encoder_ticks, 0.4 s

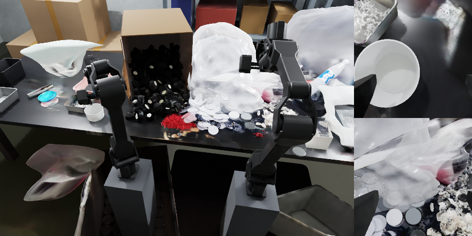R joints 1 70 74 -44 1 0, 354 -228 271, 75 -1 -66, 0 -100 2, 86. L joints 36 86 55 -30 0 8, 289 437 86, 39 28 -88, 48 -88 -7, 86. Camera -485 -30 714, 75 12 -65, 16 -99 0
2057,2848,2886,1545,2060,2045,86,2454,3024,2672,1701,2047,2138,86

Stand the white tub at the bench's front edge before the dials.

2057,2848,2886,1545,2060,2045,86,2453,3014,2660,1703,2044,2135,86
